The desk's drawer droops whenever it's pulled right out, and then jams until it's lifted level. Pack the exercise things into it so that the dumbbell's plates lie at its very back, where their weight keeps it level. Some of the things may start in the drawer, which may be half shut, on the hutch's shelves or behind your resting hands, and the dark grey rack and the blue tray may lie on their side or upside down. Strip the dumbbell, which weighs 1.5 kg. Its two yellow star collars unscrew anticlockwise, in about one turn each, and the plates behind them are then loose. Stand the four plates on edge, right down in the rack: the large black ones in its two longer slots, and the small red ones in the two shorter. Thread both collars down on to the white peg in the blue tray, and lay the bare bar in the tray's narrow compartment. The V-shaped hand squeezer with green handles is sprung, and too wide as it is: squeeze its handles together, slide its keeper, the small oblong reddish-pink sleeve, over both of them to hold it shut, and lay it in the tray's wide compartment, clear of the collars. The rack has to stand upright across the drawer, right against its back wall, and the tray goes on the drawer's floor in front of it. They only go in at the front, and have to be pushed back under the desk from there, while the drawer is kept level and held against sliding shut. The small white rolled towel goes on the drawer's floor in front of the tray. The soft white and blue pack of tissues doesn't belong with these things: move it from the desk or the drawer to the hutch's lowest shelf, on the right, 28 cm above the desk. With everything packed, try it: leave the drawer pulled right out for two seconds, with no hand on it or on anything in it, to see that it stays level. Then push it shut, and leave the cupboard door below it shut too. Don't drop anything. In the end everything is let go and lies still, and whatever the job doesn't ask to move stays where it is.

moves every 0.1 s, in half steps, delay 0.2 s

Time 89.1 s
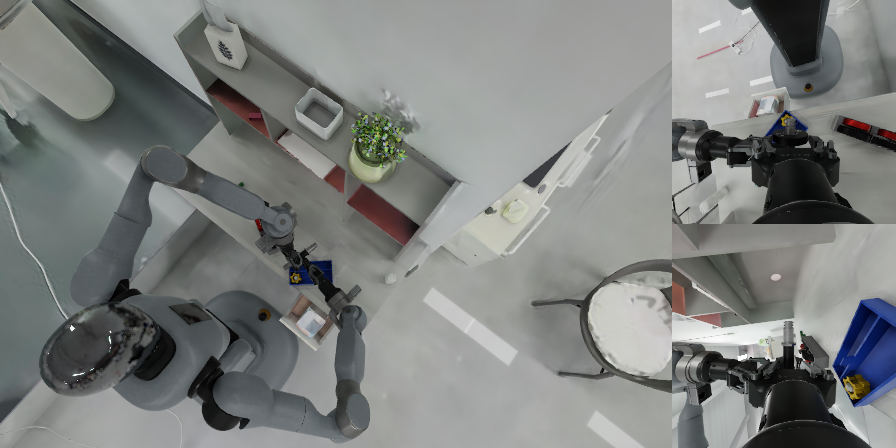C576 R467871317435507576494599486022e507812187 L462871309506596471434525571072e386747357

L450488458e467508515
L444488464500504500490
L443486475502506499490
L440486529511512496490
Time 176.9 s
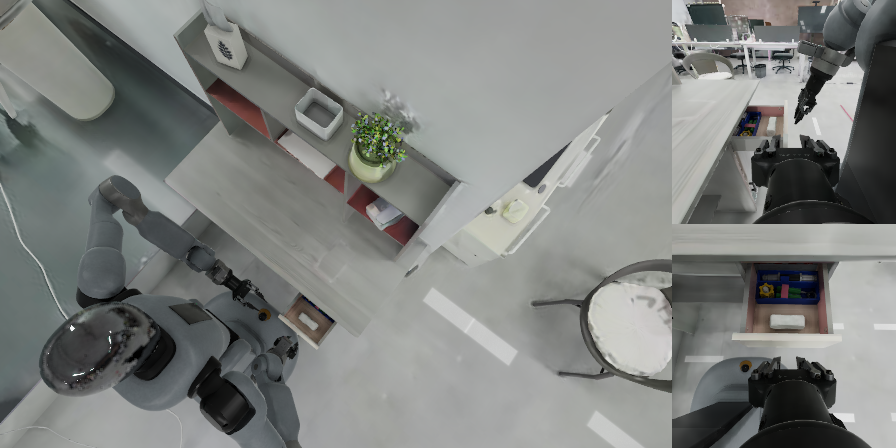C576 R460927241521594526578500438031e474813147 L432902272568549445438498422040e326803353

hold
hold
hold
hold
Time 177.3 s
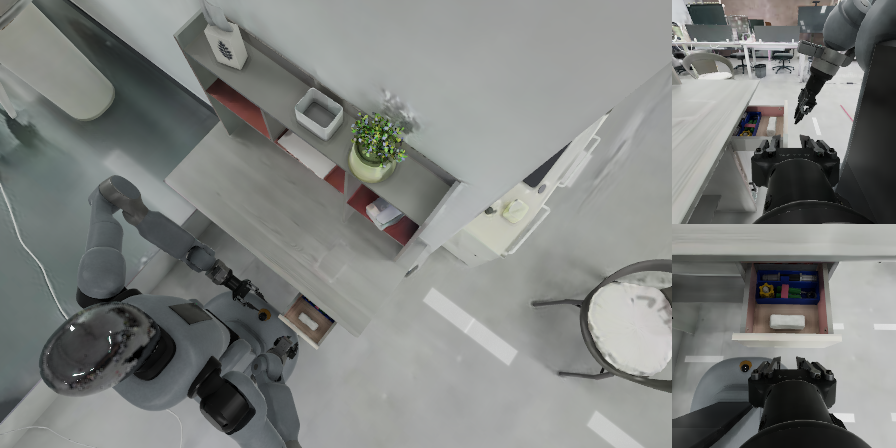C576 R460927241521594526578500438031e474813147 L432902272568549445438498422040e326803353

hold
hold
hold
hold
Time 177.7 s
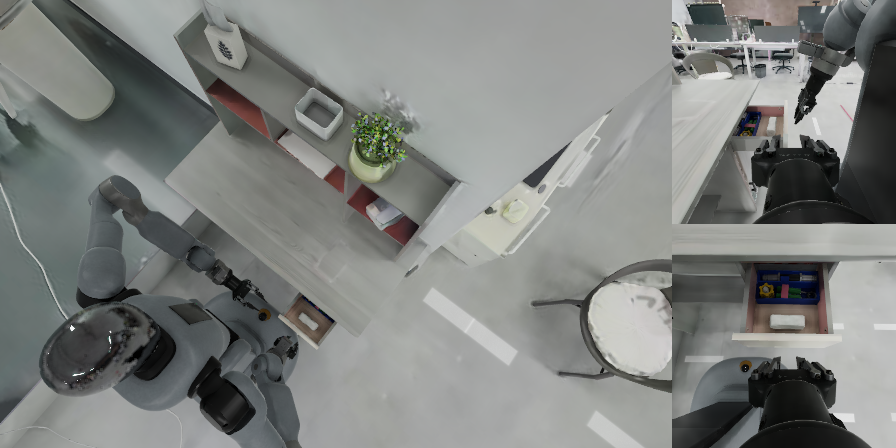C576 R460927241521594526578500438031e474813147 L432902272568549445438498422040e326803353

hold
hold
hold
hold
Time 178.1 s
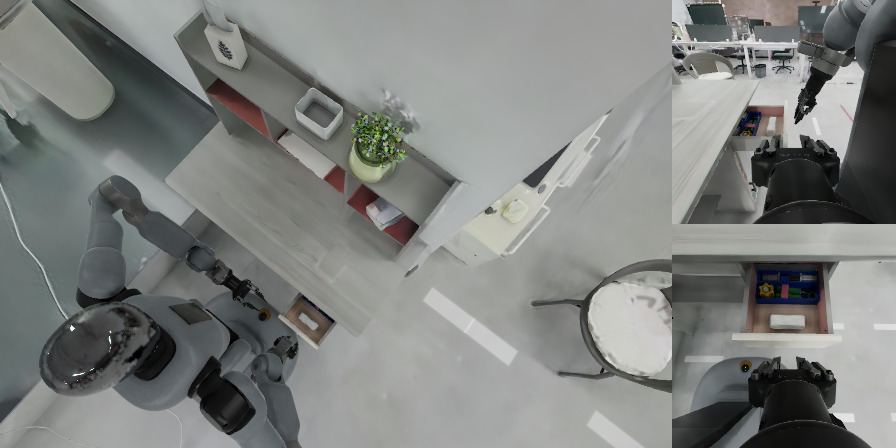C576 R460927241521594526578500438031e474813147 L432902272568549445438498422040e326803353

hold
hold
hold
R507498508501500497500
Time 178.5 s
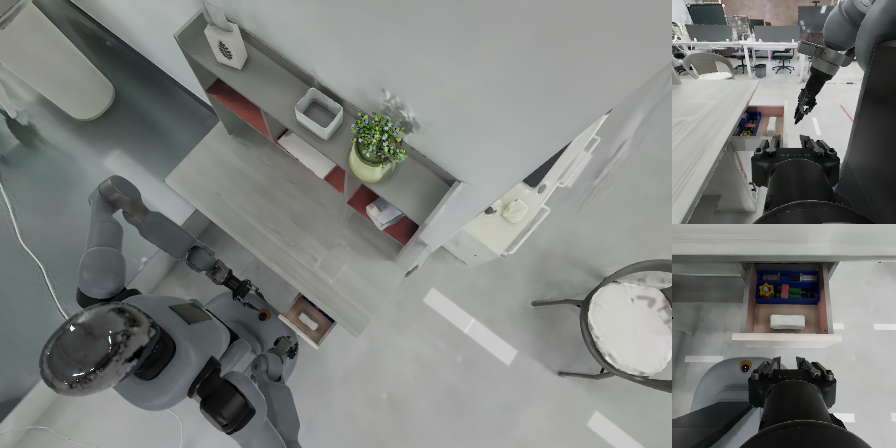C576 R460927241521594526578500438031e474813147 L432902272568549445438498422040e326803353

R515498518503500497500
R522500526505502496500
R527500529505502496500
R534498537508500493500
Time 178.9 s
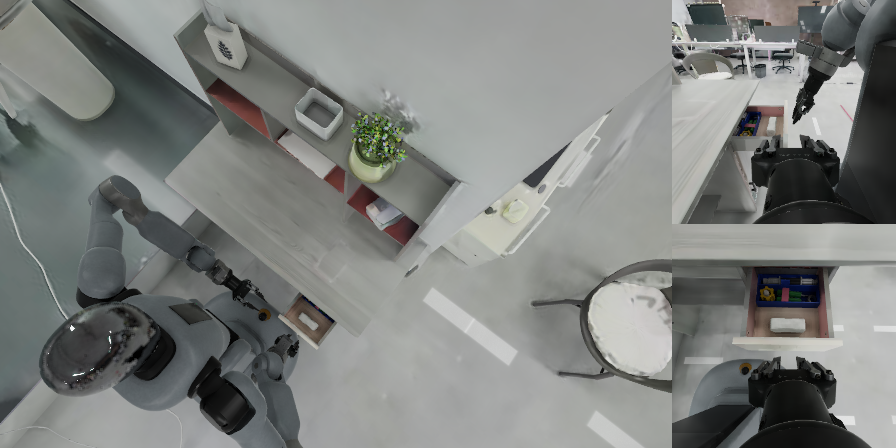C576 R462926245522593529578500437031e474814148 L432902272568549445438498422040e326803353

R538498542511500490500
R548496555516502486500
R550496559518502485500
R552498560518500485500e482524510
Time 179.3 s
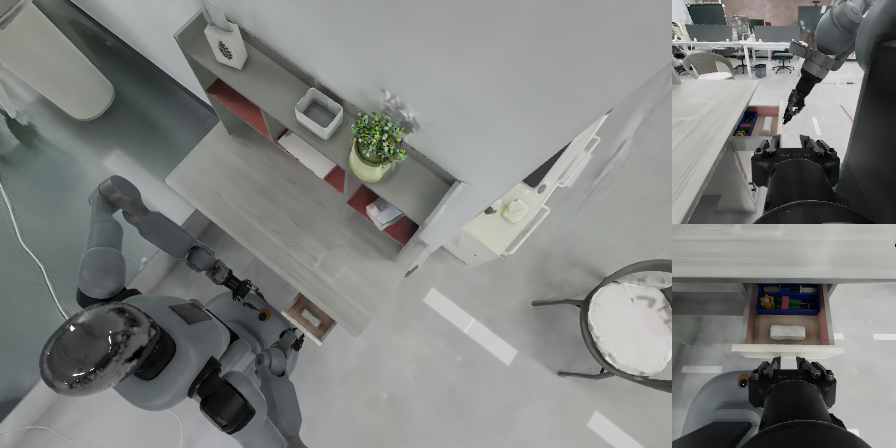C576 R469926252528589535578500438031e473817150 L432902272568549445438498422040e326803353

R552498560518500485500e479526511
R554498560520502485500
R554498560518502485500
R551498557516502486500
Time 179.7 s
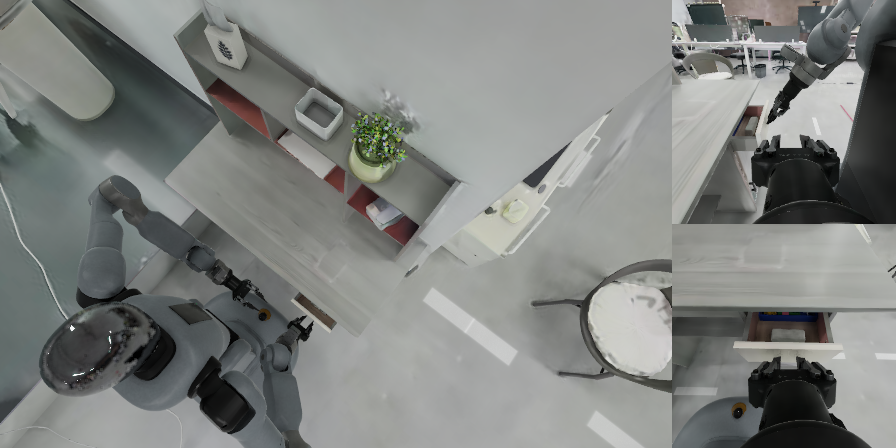C576 R478926265536580547578501438031e470822153 L432902272568549445438498422040e326803353

R548498554516502486500
R536498537509500490500
R525500523505500496500
R517500518e489510506
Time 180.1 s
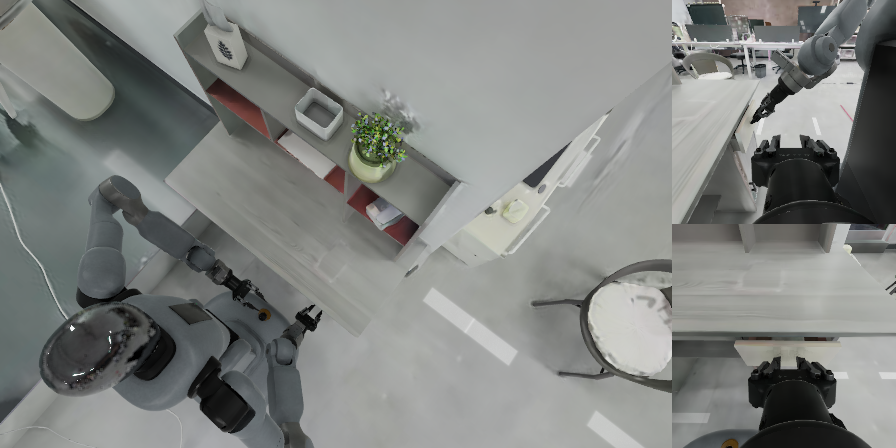C576 R487926276543572555578500438030e469826157 L432902272568549445438498422040e326803353

R516498516e489510506
R515496514
R515498512
R511498509
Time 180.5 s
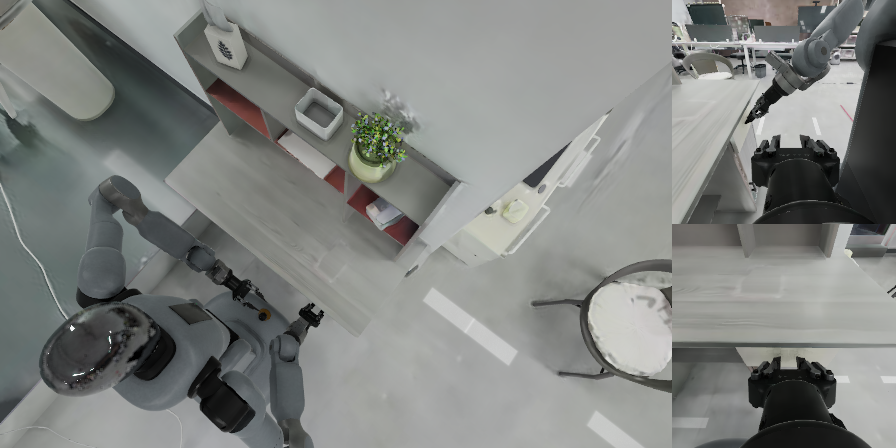C576 R489926278543571555578500438030e468828158 L432902272568549445438498422040e326803353

R511494509
R511492507
R511492507
R511492509
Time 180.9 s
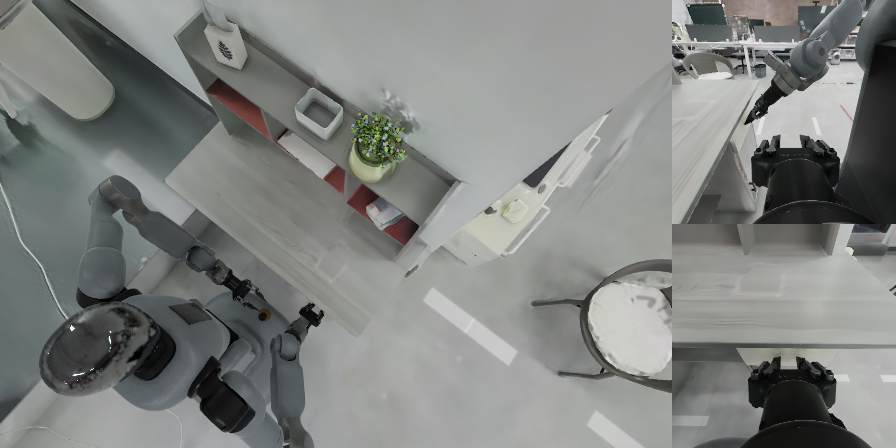C576 R489927278543572555578500438030e468827158 L432902272568549445438498422040e326803353

R511492507
R511492507
R511490507
R501484497
R493476485
R475466464
R461464448
R454462444
R452462445e486458454
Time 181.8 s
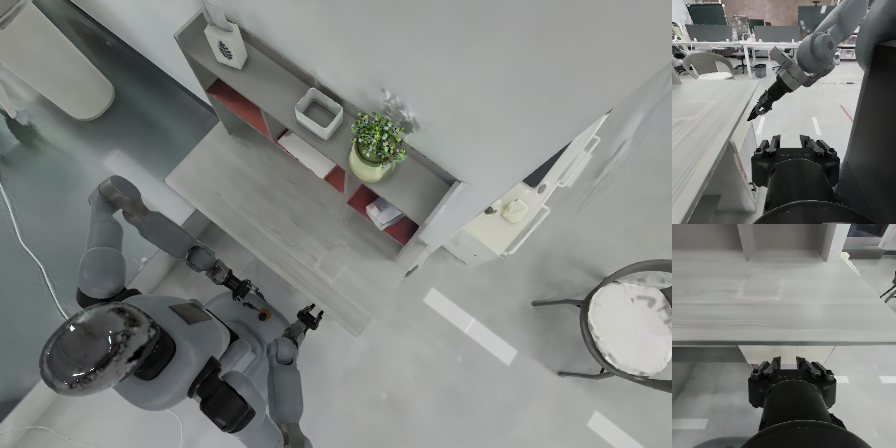C576 R485921272544571555578500437030e468823153 L432902272568549445438498422040e326803353

R459470455e485466463
R471478463
R490486482
R497494492
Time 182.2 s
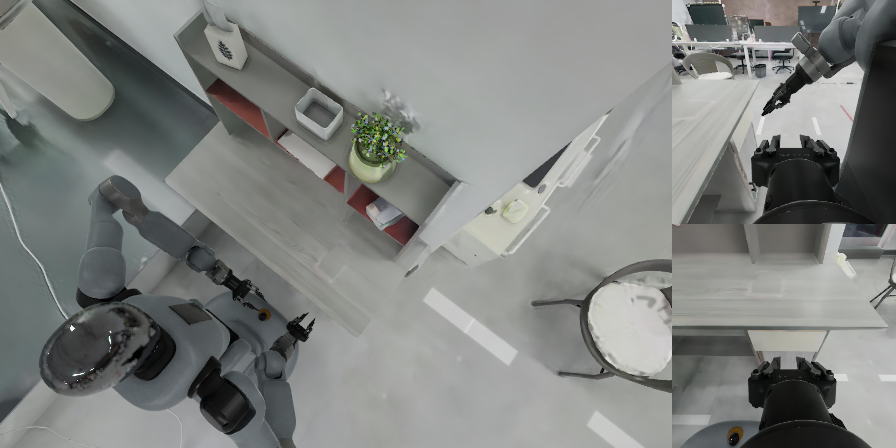C576 R477915263544571555578500438030e466817147 L432902272568549445438498422040e326803353

R502496499
hold
hold
hold
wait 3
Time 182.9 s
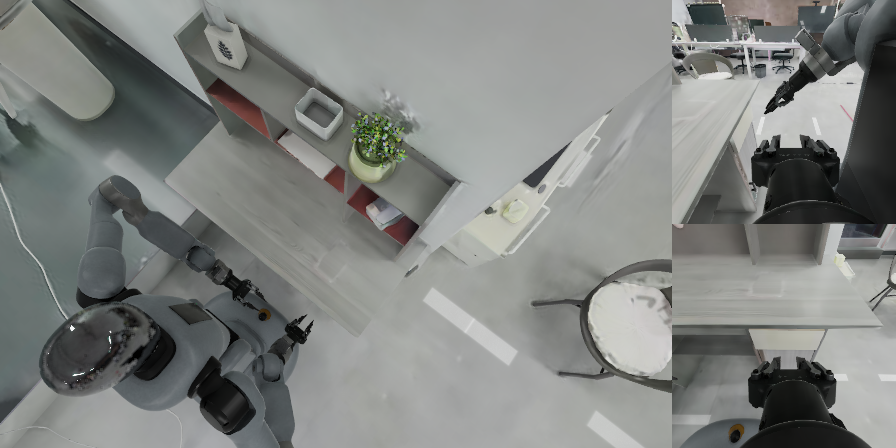C576 R477914263544571555578501438030e466816145 L432902272568549445438498422040e326803353

hold
hold
hold
hold
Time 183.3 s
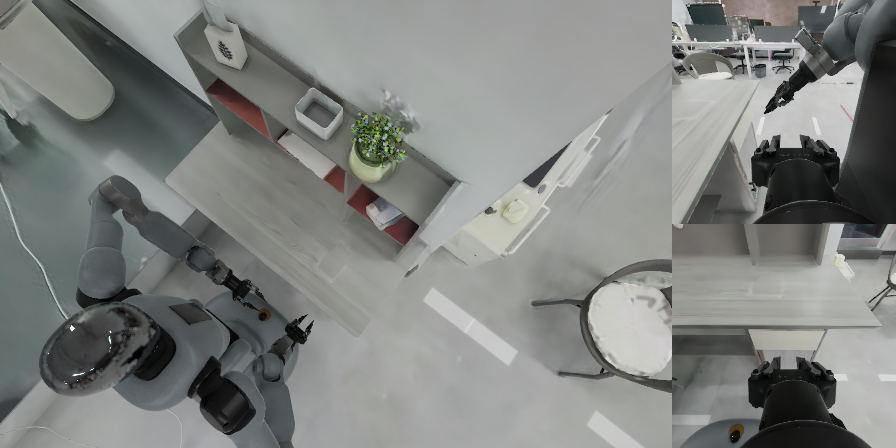C576 R477914263544571555578501438030e467816145 L432902272568549445438498422040e326803353

hold
hold
hold
hold
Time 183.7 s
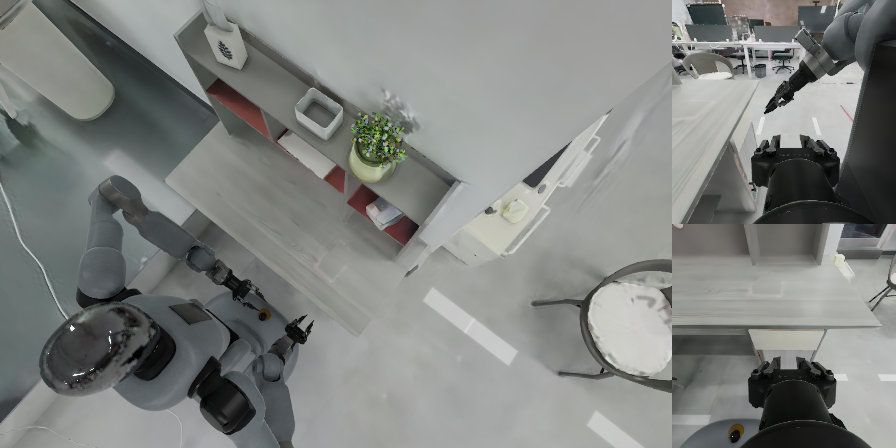C576 R477914263544571555578501438030e467816145 L432902272568549445438498422040e326803353

hold
hold
hold
hold
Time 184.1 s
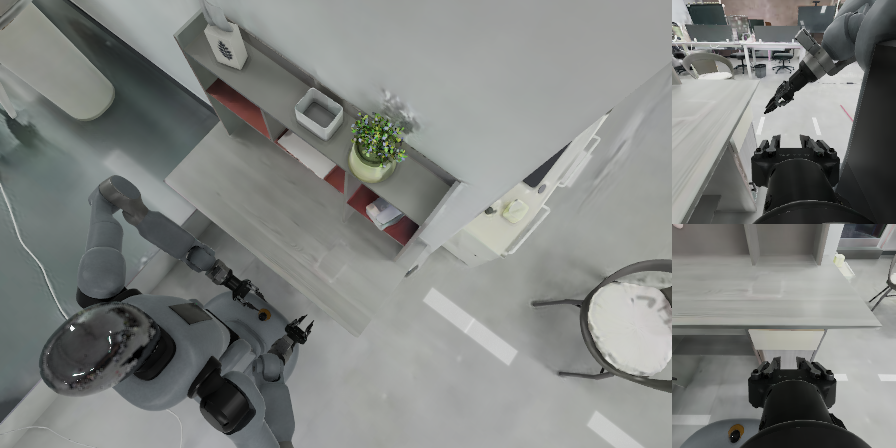C576 R477914263544571555578501438030e467816145 L432902272568549445438498422040e326803353

done
